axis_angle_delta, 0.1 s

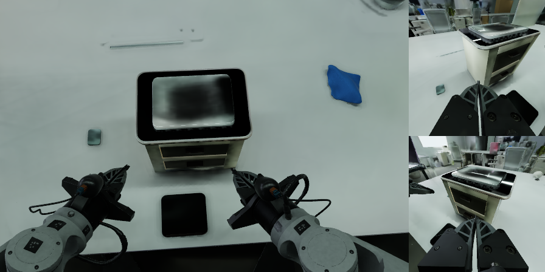R 417 -75 183, 73 43 -53, 51 -86 1, 0. L 445 150 155, 75 -40 -53, -48 -88 -1, 0. Camera 216 10 879, 38 -4 -93, -5 -100 2

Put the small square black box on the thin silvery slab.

right position: -2.3 1.4 -6.2; rotation: 0.00 0.56 0.83 1.8
left position: -3.7 -1.6 -5.3; rotation: -0.04 0.54 -0.84 1.8
